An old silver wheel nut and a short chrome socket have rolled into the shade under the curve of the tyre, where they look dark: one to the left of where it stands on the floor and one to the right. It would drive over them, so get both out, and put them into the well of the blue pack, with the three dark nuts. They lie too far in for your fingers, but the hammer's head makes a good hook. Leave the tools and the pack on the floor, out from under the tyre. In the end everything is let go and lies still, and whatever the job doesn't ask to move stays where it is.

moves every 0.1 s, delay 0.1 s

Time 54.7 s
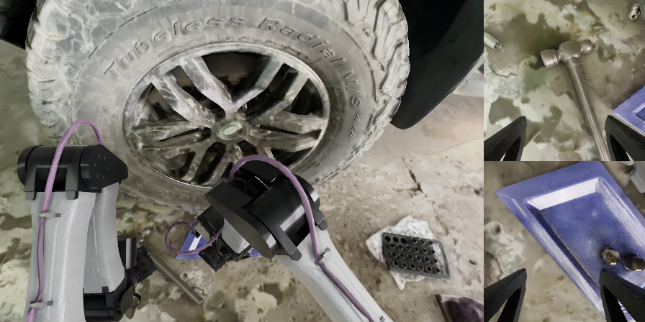C554 R487698311473593523564500576062 L431684294473585545582496557066

R518486516506498505500 L507507463490480504500
R525487514506498505500 L513508458488480505500
R518488513505498505500 L507503469492483505500
R520489514505498504500 L508499476495480506500
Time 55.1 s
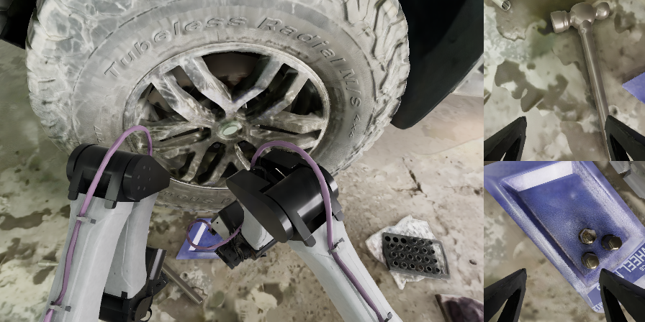C554 R497697312472593524565500576062 L437687284468589532576504565066

R522489514506497504500 L511497477495479506500
R528489512505497504500 L521496476495480507500
R521490512505498504500 L512495479496483507500
R521491512505497504500 L510497481497482506500
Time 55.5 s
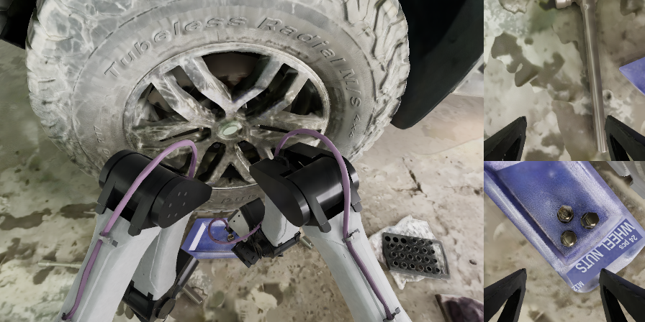C554 R509697313472593524566500575062 L448689281465590526568505573066

R522490512505496504500 L512498484498483504500
R528491510505496504500 L525500492500486502500
R523491511504498503500 L522498495501489501500
R522491511504497503500 L519503500501494499500
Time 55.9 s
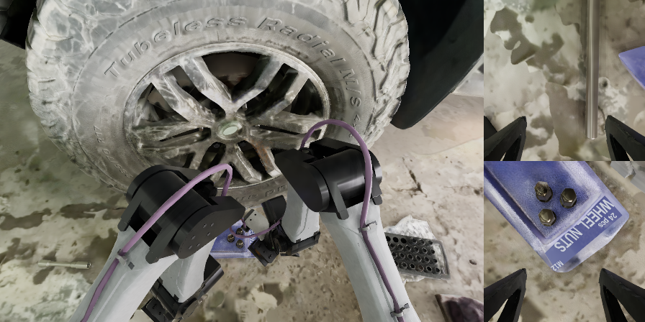C554 R519697314471593524566501575062 L456691279463590523560504580066

R523492510504496503500 L518508504502498498500
R530493508503497503500 L524514511503503497500
R526494507503498502500 L520514508502504498500
R526494505503497502500 L509523502500504500500
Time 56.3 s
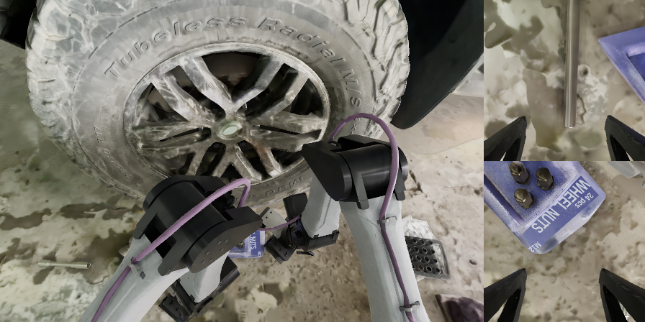C554 R530697316471592525567501574062 L464694283468591526560498580066

R526494503502496502500 L499532498499503503500
R532495502501497503500 L494542496498503504500
R526495503501498503500 L495531496498503504500
R526496507502499502500 L499514500499503502500
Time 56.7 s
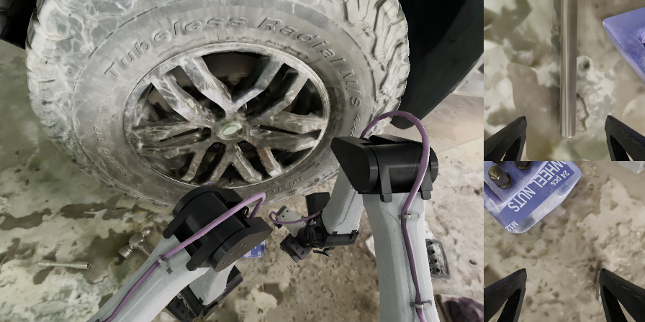C554 R541697316470592526568502573062 L463706281466591525561501579066

R525497511503499502500 L501501503
R528497514504500502500 L501498502
R523498512503501502500 L499498501
R512507505501500502500 L498498500
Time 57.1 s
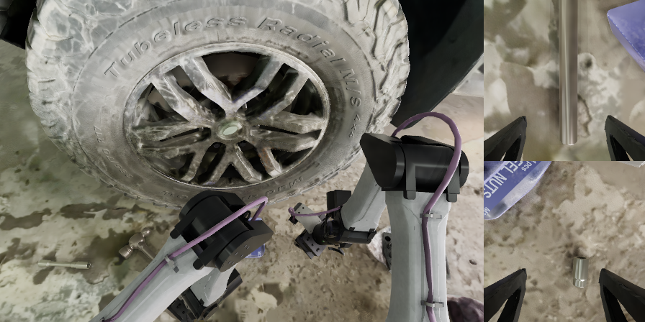C554 R552697320471591530571499571062 L464707282467591526562500579066

R502515500500499502500 L498498500
R497520497499499503500 L498498499
R498522493498500502500 L498498500
R498518495 L498498500
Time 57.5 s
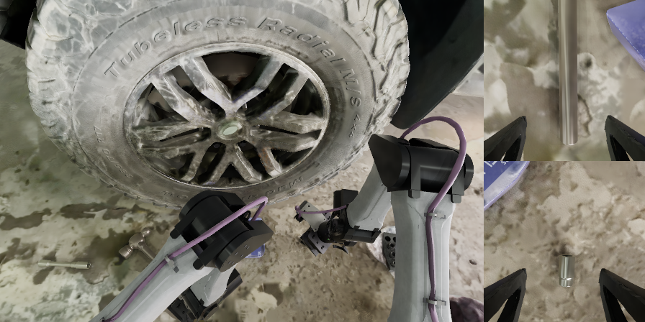C554 R553701321471591529571500571062 L463707282467591526563501578066

R499513499500501502500
R500512501
R500512499 L501499502
R499513498500502502500 L501499502
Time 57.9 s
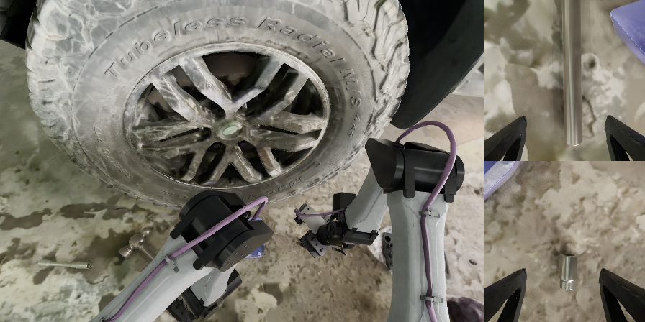C554 R553704321471591530571499570062 L463707281466591525563502578066

R499512496 L502499502
R498509497 L501499502
R498506498 L501499502
R497504498 L501499502
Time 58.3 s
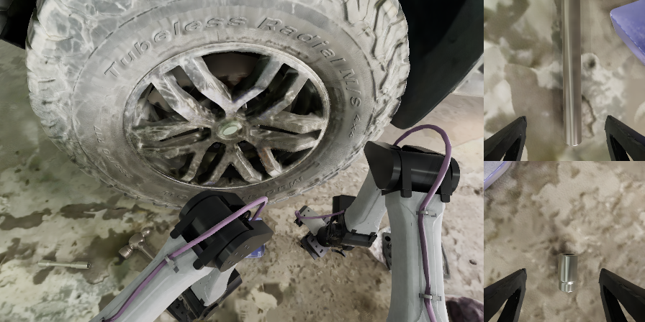C554 R554706321471591530571500570062 L463707281466591525563502578066

R497504498 L501499502
R497505497 L501499501
R497504497
R498502498
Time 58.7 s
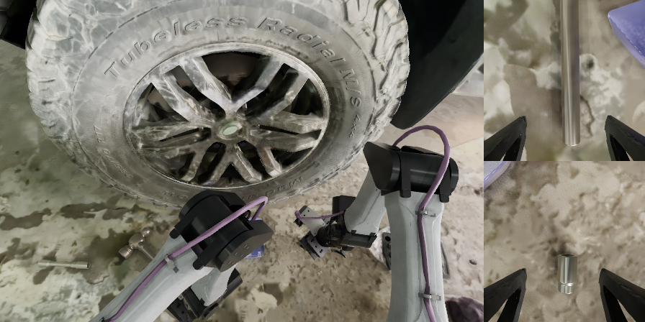C554 R553707321471591530572500570062 L463707282466591525563502578066

R499500499
hold
hold
hold
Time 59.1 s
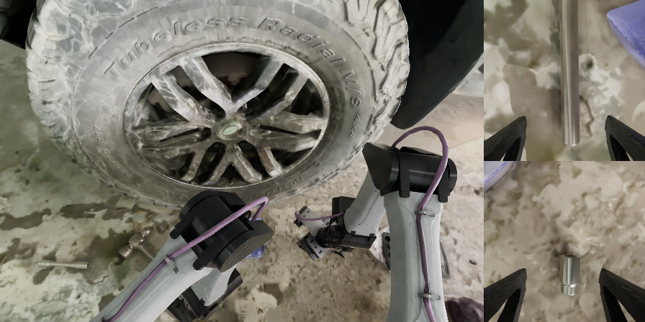C554 R553707321470590530572501569062 L463707282466591526563502578066

hold
R504505500 L502515501
R508509501500501500500 L505527501
R510511502 L504536499
R509510502501501499500 L496535492498500503500
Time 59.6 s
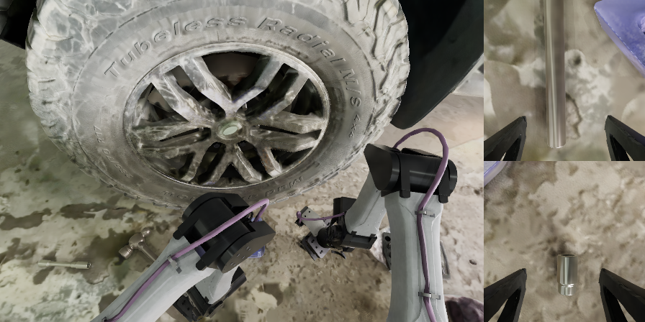C554 R555709321470590531574501568062 L468712285469591528563498577066

R505506502 L491524489497499503500
R501509501 L491514491498499503500
R500512501 L490508491498499502500
R501514501 L489507491498500503500
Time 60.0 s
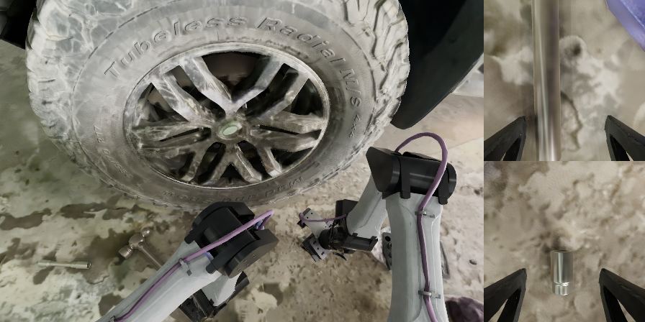C554 R556712321471590532574501567062 L468717285468591528563498578066

R500512500500498499500 L489507490498500503500
R501510501 L488507490498500503500
R501508502 L489507490498500503500
R500509500 L490505492498499502500
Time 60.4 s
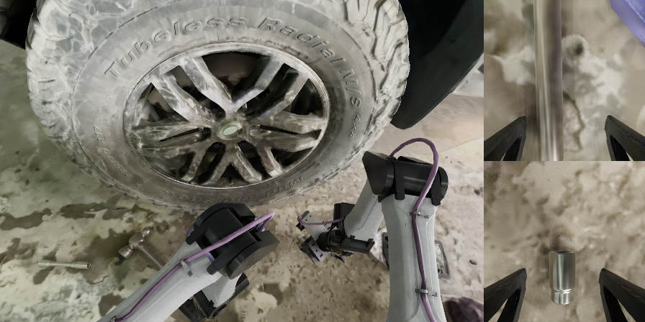C554 R556715321470590531574501567062 L467718283466590527563500578066

R500509499 L495502497
R500508499
R500504500
R501501502
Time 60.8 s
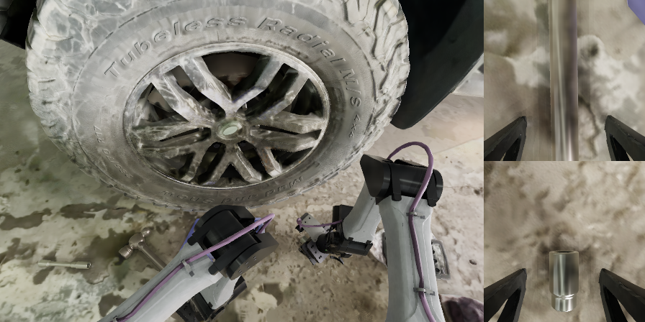C554 R556718320470590531574502567062 L465718282466590526563502578066

R501500502
hold
hold
hold
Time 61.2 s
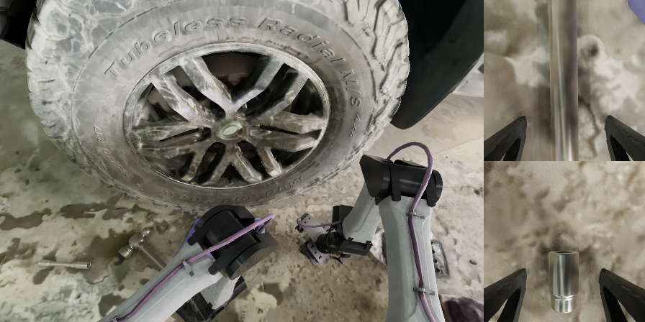C554 R556718321470590531574501567062 L465718282466590526563502578066

hold
hold
hold
hold
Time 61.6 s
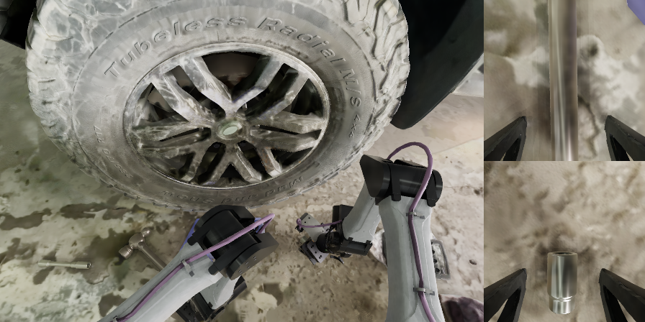C554 R556718321470590531573500568062 L466718282466590526563501578066

R500500500499500500460 L500500500500500500460
R500500500499500500460 L500500499500500500460
R500500499499500500460 L500500499500500500460
R500501498499500500477 L500500500500500500473
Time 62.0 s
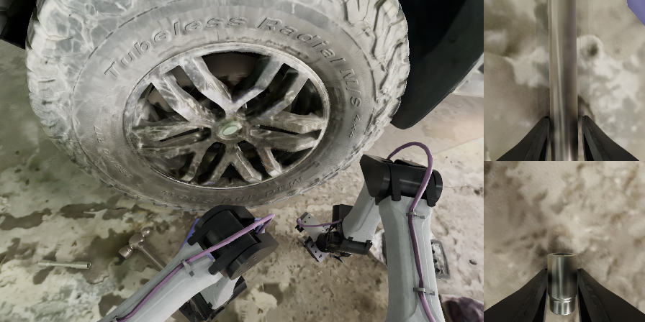C554 R556718321470590531573500568023 L465718282466590526563501578021

R500501498499500500478 L501500500500500500480
R500501498499500500478 L501500500500501500480
R500500498499500500478 L501500500500501500480
R500501498
R500501498
R500501498
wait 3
R500487507498500500490 L501493504497505496490
R499474515497500501490 L502487507495509492490
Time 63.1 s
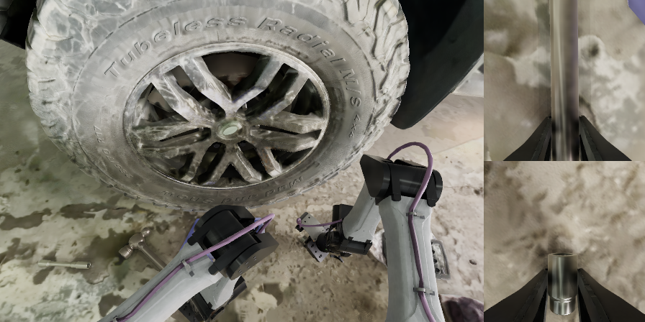C554 R556718321470590531573501568023 L465718282466590526563501577022

R499472516 L505486508495510491490
R503460521503504500490 L504486518498513492490
R504452521507507499490 L501488525502518493490
R504453517507508499490 L501489528503520494490
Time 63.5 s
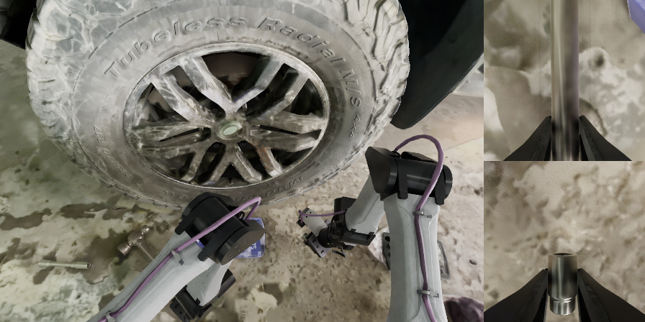C554 R556710322470591527574505567023 L460715282472593524569502573021

R502460522509512499490 L492491527503519495490
R501468529511514498490 L484494525503517497490
R499471531512516498490 L475495523503517498490
R499474529511514499490 L481497519503514499490
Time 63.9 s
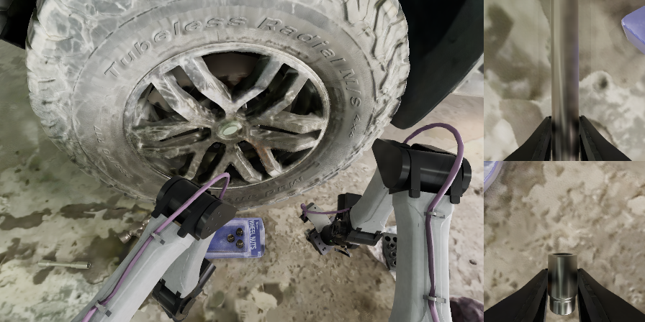C554 R556703321473591531581503559023 L452713286477594525577502564021

R491477527510516499490 L476498515503514500490
R483479525510518499490 L472499512502513500490
R477480522510519500490 L468499512502513499490
R470483519510522500490 L464499514502516499490
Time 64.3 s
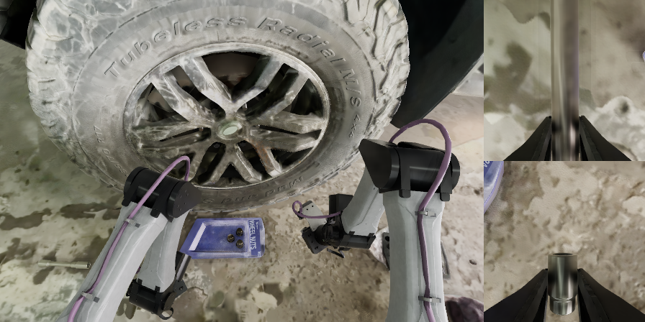C554 R550702321478591535587502549023 L442713288479594526582503557021

R468484519510527500490 L464499513502519499490
R476484521510524500490 L476498512502518499490
R474487517509525500490 L477498514503522499490
R474490513508528499490 L475498517503525499490
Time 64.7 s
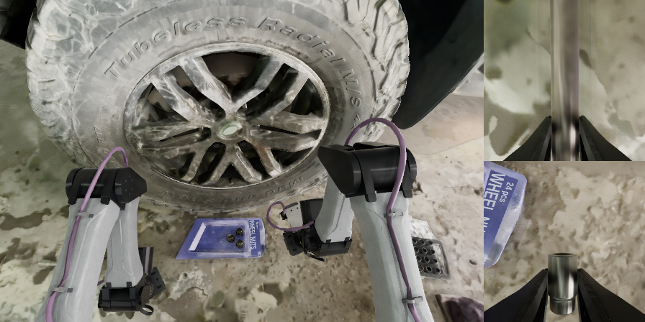C554 R539701320485591539594501534023 L430713289481595526586503550021

R481491512508525499490 L481498517503523499490
R475492509507524499490 L478498522504524499490
R475493508507527499490 L476498527504526498490
R481494509507524498490 L480497527504524498490
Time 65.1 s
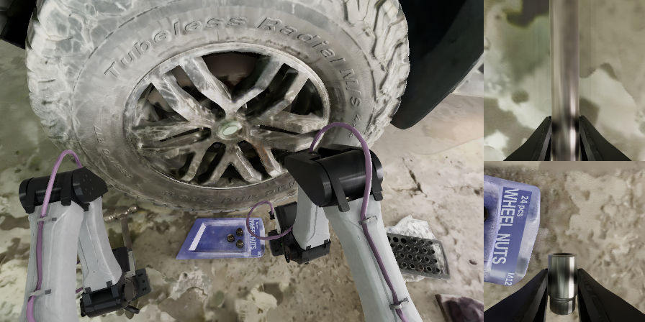C554 R530701320496591542599498515023 L420714290485595528593503537021

R476494506507523498490 L477496530503525498490
R477495503506525497490 L475495532504526498490
R483495504506523497490 L478495531504524497490
R479495502506523497490 L477494533504525497490
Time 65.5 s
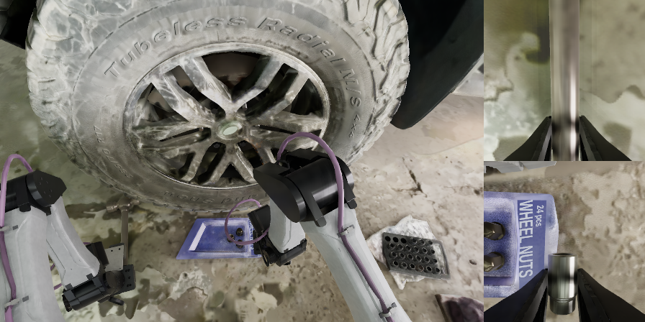C554 R519701319504590544600495500023 L410715295491595530598503520021

R480495501506525496490 L476493535504525497490
R483495501506523495490 L479493535504523497490
R480495500507522495490 L484492538504523496490
R482496497506523495490 L485491544504522496490
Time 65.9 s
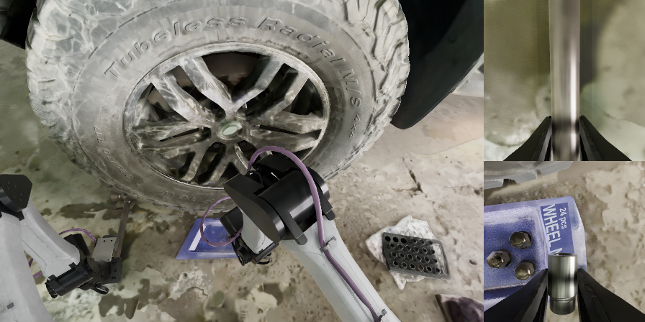C554 R510700319513589544598494483023 L401716302496595530600503504021

R486497497506522494490 L488490544504521496490
R482495498506523494490 L491490547503520495490
R481493498507524493490 L494489549503519495490
R485493498507521493490 L497488545503517495490
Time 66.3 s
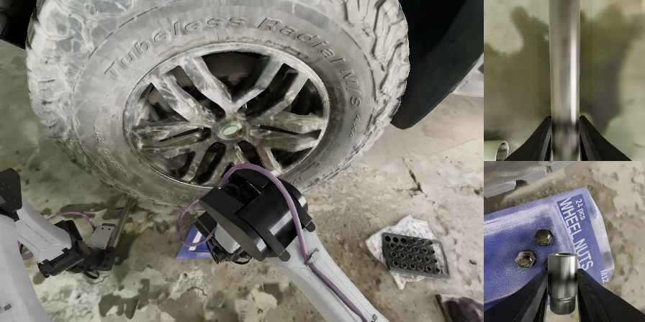C554 R500701319523587542593492465023 L395717313501595530599503488021

R482494499508519495490 L504489540504514495490
R480495501508517496490 L509490535505510495490
R482497503508515496490 L511491531505508495490
R481505508508507499490 L511491530506506495490
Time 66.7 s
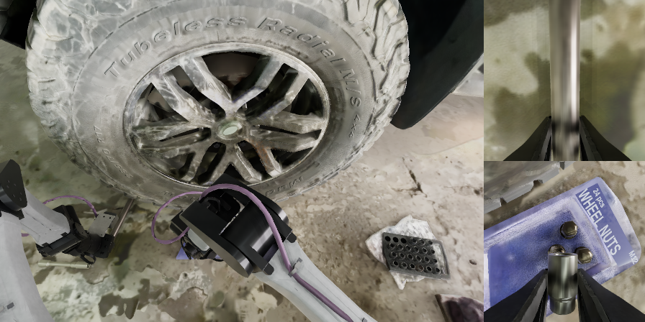C554 R489701320529586542587494452023 L394716320503596528598502480021

R483512511508501501490 L511492528506505495490
R487515513508498502490 L510493526506504495490
R492518511508498501490 L508493524507503495490
R493516510507499500490 L508493522507502495490
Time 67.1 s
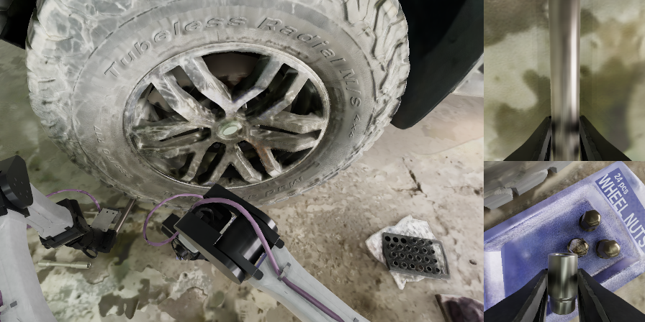C554 R486708320528586543587496451023 L395715323504596527597502477021

R492509511507499500490 L507494520507502495490
R493507510507499500490 L507494520507502495490
R495505509507500500490 L507494520507502495490
R495505509507500500490 L507494520507502495490
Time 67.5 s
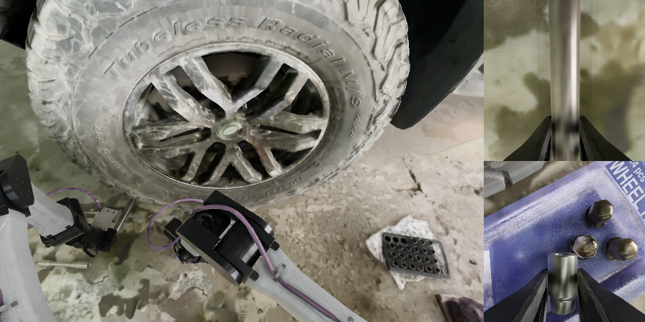C554 R485713321527586544587497451023 L395715323504596527597502477021

R496505508506500499490 L507494518507502495490
R496503508506500499490 L506494516507502495490
R496499508506500499490 L506494514507502495490
R496497507506500499490 L505494513506502496490
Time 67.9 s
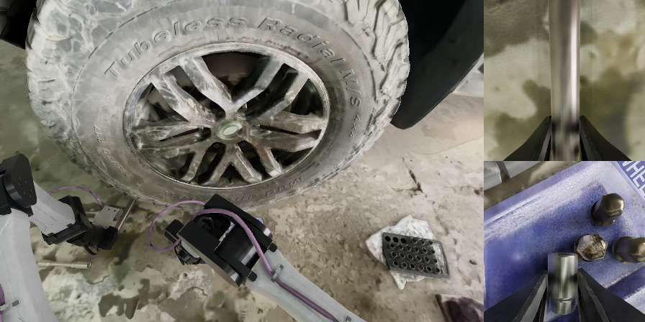C554 R485715322527585544587498451023 L396716325506596527597500477021

R498497505506500499490 L504494512506504497490
R499497505506500499490 L503494511506507498490
R498497505506500499490 L502494510506510499490
R499497505505500499490 L501495508505513500490
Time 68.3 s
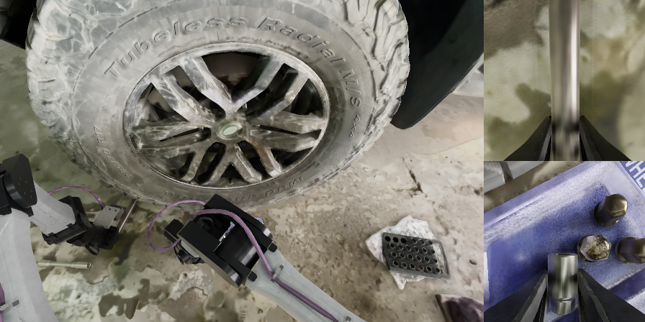C554 R484715322527585545587498451023 L398715325509596528597498474021

R499497505505500499490 L501495507504515500490
R499497504504500499490 L500496505504516500490
R499498503 L501496504503516500490
R499498502 L504497502503516499490
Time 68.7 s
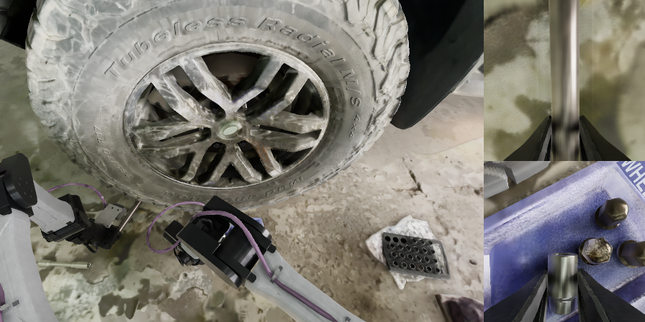C554 R484715323528583548588498452023 L398715327513595529592499462021

R499498502 L504498500502512498490
R499499502 L503498499502508498490
L502498499501504498490
L500499498
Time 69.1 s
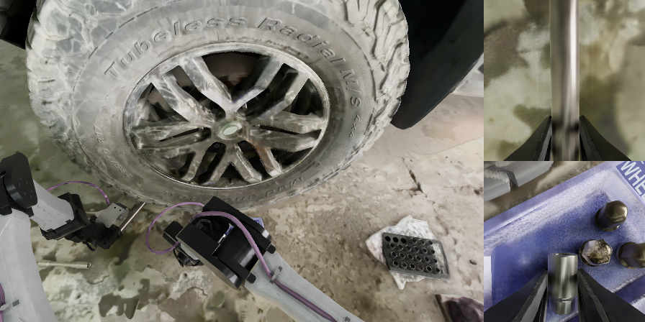C554 R484715323528582549588499452023 L399714327516595529589499454021

hold
hold
hold
hold
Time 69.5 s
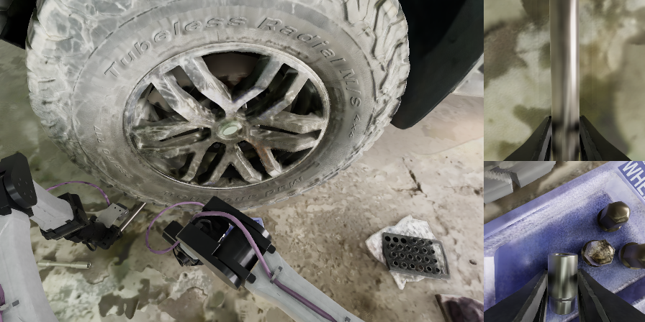C554 R484714323528582549588499452023 L399714327516594528588499453021

hold
hold
hold
hold
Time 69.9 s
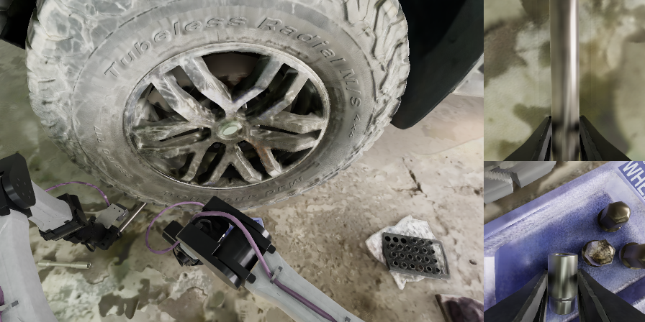C554 R484714323528582549588499452023 L399714327517594529588499452021

R501500496
R501500493
R501500492
R501501489
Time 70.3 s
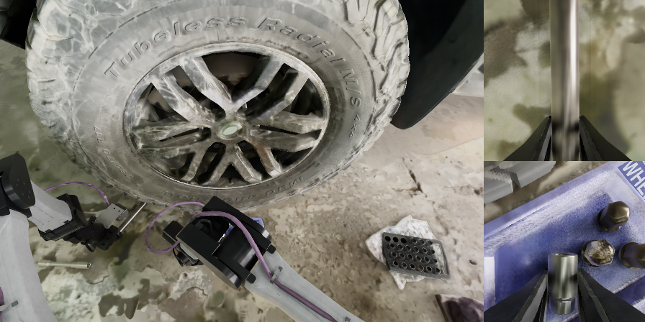C554 R484715323528583549588499452023 L399714327518594529588498452021

R499500489
R498499490
R499499491
R499499492
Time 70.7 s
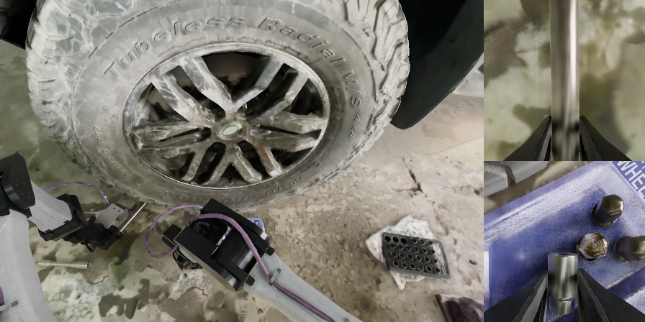C554 R484715321529582550587499452023 L399714327518594529588498452021

R499499493
R499499493
R499499493
R499499493497500501490
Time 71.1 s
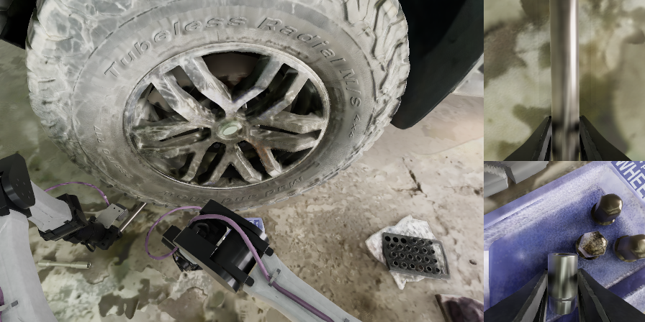C554 R485715321529581551587499451023 L399714327518594529588498452021

R499499495497500501490
R498499497
R497499498
R497499499
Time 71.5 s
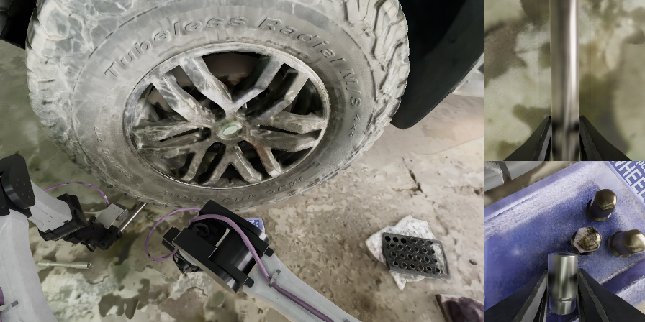C554 R485715319529582549587498451023 L399714327518594529588498452021

R498499500
R498499501
R498499502
R498499502
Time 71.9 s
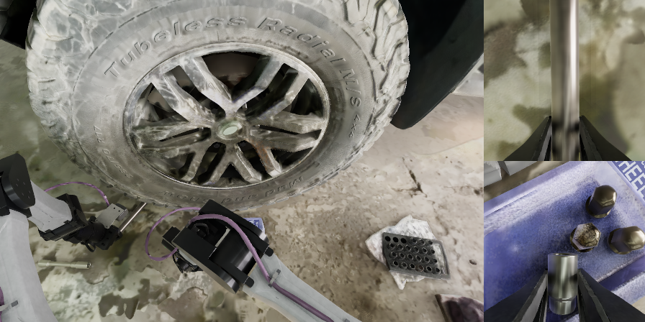C554 R485715319529583548587498451023 L399714327518594529588498452021

R498499502
R498499502
R498499502
R498499499
R499500496
R499500493
R499500490
R499500492
R499500496
hold
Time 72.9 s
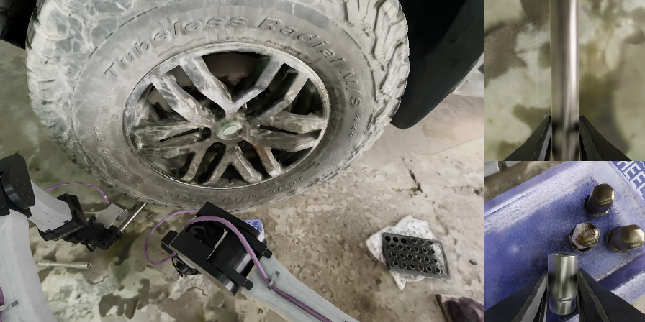C554 R484715317528583548588498452023 L399714327518594529588498452021

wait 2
R501500502
R501501506
R500501508
R500501510
R500501510
R501501508
R504501507
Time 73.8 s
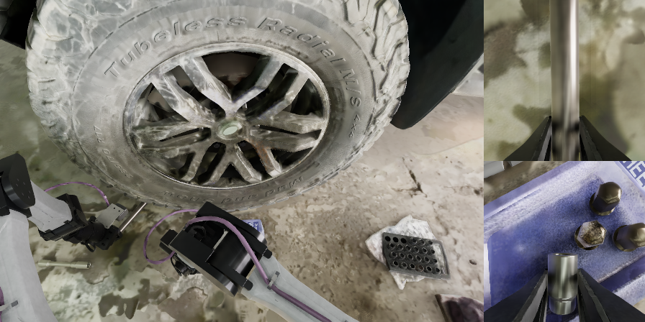C554 R483715317527584547587499452023 L399714327518594529588498452021

R504501507
R504501507
R504501507
R504501507
R503502505
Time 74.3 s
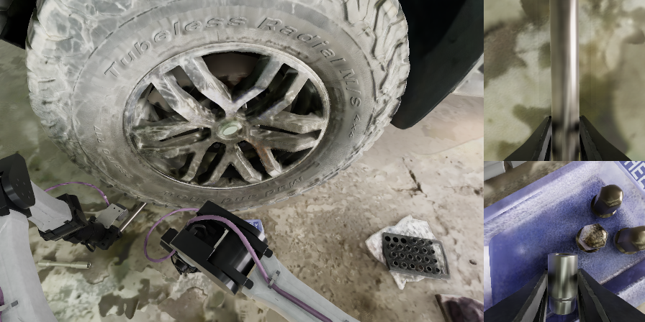C554 R483715318527584547587500451023 L399714327518594529588498452021

R504502502
R504503500
R505504499
R505503498
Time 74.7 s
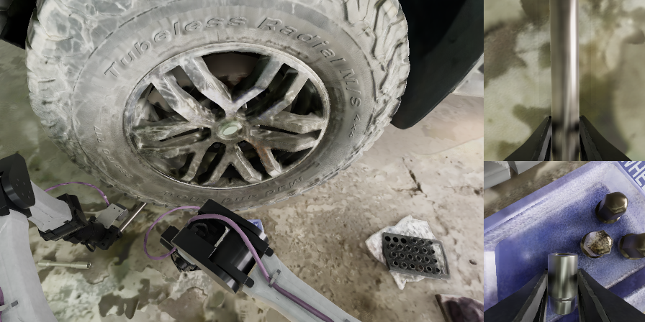C554 R483715319527583548588500452023 L399714327518594529588498452021

R503502499
hold
hold
R501501498
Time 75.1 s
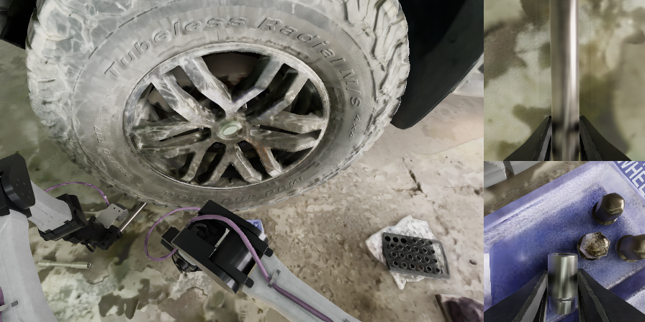C554 R484715319528583549587499452023 L399714327518594529588498452021

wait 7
R501501499500500500515 L500499494501501501490
R501501499500500500515 L500499488502501502490
R496488505500500500513 L500499484502502502490
R489475512 L498497482503503503490
R485468516 L496495485502503503490
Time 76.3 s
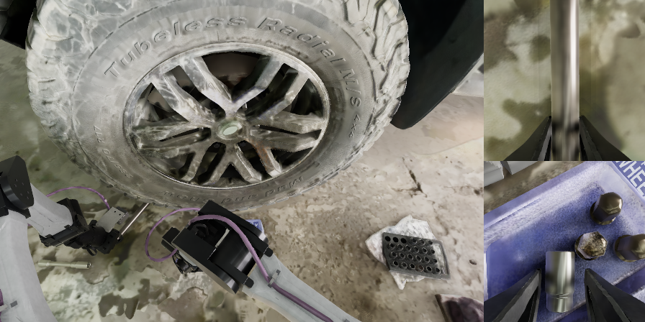C554 R485715319529583548587498452037 L400715323518594531588499453021

R481453515501496502500 L496494481502504504490
R476440515502492504500 L496494478502504504490
R475434514503490505500 L497494476502504504490
R465447514504484506500 L497494470502505504490
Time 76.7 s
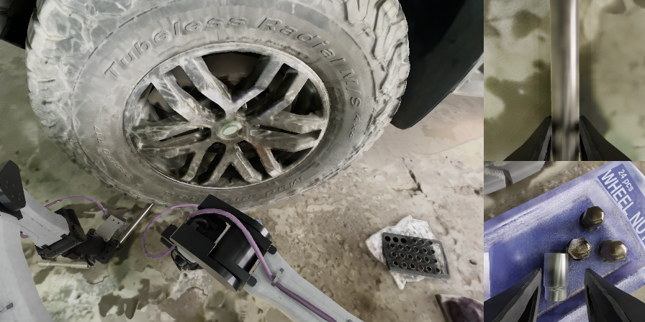C554 R485705319529583548589494455037 L401715316518594531589498454021

R460464511503478506500 L498494466502505504490
R459479507502473504500 L499494461502505504490
R457484502500470504500 L499495460502506504490
R451483503500468505500 L500495461503506504490
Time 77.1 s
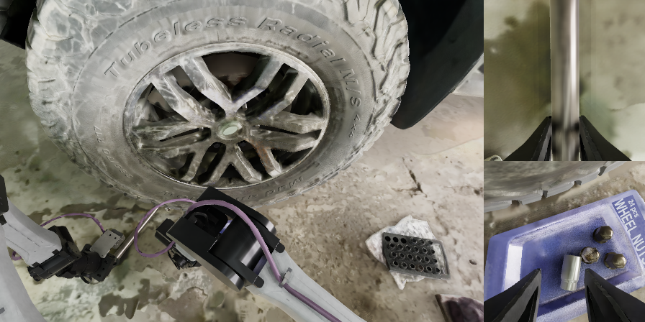C554 R481701319520582553596493475037 L402715303517594530589498454021

R447480506501467507500 L500495461503507504490
R444477507501467508500 L500495461503507504490
R443476506501467508500 L503495460502507503490
R442475506501467509500 L505496461502506502490
